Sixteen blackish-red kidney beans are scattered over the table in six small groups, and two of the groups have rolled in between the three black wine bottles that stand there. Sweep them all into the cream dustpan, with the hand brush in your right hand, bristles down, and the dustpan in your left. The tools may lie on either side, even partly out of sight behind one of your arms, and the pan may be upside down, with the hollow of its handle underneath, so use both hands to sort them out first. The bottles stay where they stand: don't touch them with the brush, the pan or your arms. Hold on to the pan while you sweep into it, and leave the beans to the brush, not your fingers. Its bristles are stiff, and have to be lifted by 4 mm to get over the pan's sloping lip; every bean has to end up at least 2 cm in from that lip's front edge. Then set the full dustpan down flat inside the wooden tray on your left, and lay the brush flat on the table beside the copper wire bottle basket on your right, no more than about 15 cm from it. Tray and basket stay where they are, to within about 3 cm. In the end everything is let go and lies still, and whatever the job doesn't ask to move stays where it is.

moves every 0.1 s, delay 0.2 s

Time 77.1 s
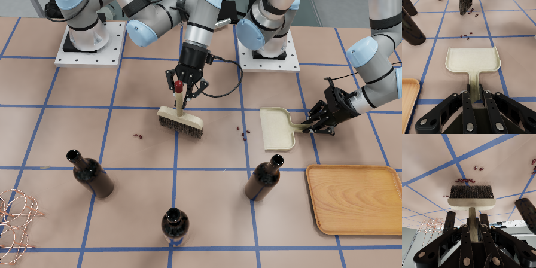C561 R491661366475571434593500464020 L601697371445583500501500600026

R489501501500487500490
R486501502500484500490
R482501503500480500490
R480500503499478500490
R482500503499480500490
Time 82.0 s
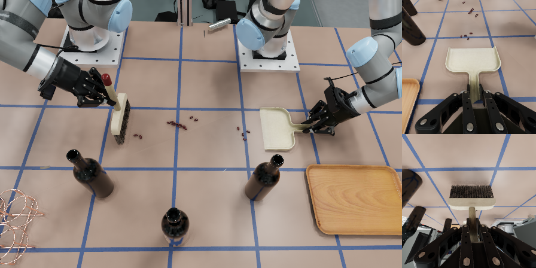C561 R442661371570571498502501600020 L601697371445583500501500600026

R500508501
R500508501
R500507501
R501506501
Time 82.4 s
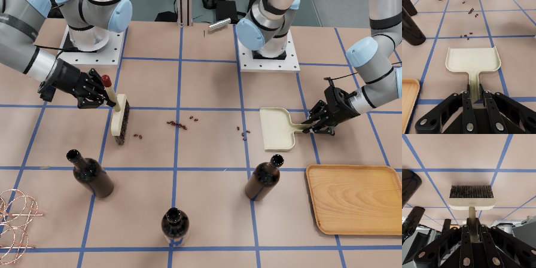C561 R441662370570571498501501600020 L601697371445583500501500600026

R502505501
R504504501
R505504501
R505503502
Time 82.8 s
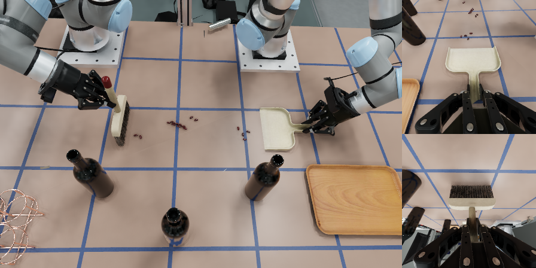C561 R441663370570571498501501600020 L601697371445583500501500600026

R505503501
R505503502
R505503501
R506503501
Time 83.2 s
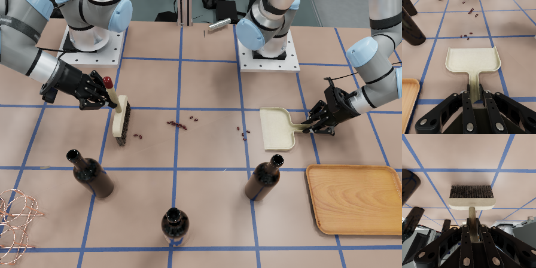C561 R442663370570571499501501600020 L601697371445583500501500600026

R506502501
R505502501
R504502502
R503502502
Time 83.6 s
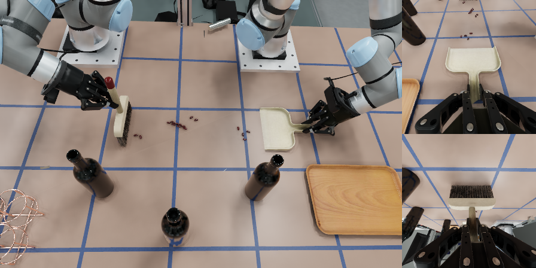C561 R443664370570571499501501600020 L601697371445583500501500600026

R502502502
R501502501
hold
hold
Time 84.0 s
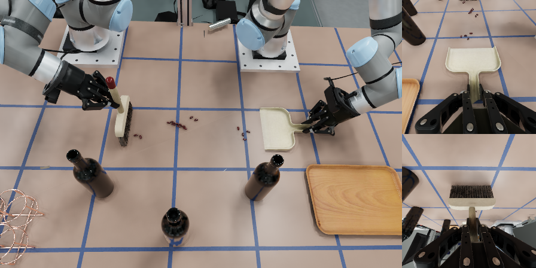C561 R444664371570571499501501600020 L601697371445583500501500600026

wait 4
R506500500
R512501499
R514501499
R518501499
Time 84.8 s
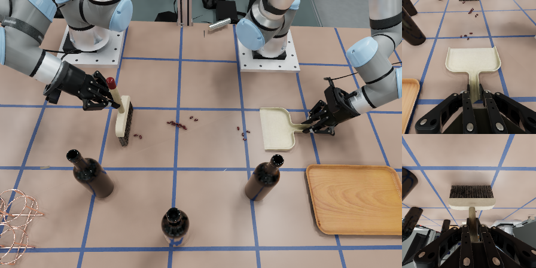C561 R445664371570571499501501600020 L601697371445583500501500600026

R520501500
R522501500
R524501500
R525500500
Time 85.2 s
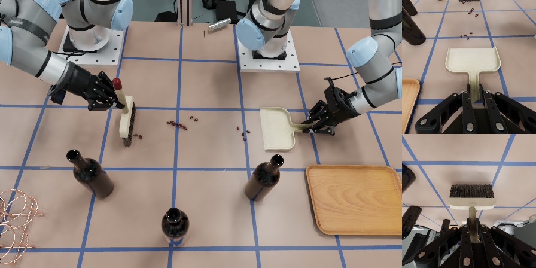C561 R449664371570571499501501600020 L601697371445583500501500600026

R525500500
R525500500
R525500499
R525500499
